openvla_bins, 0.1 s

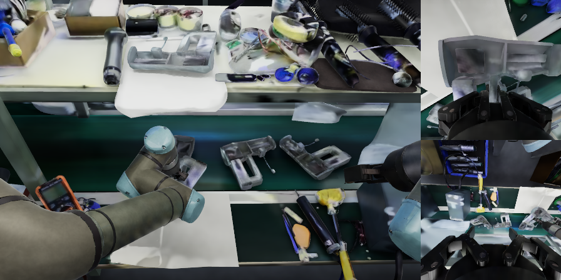R 335 81 651, -3 24 97, -100 1 -3, 87. L -133 120 1072, -1 39 92, -86 -48 19, 19. Camera 952, 2 -68 -73

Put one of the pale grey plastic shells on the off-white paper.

128 128 128 128 128 128 254 136 145 117 120 128 127 1
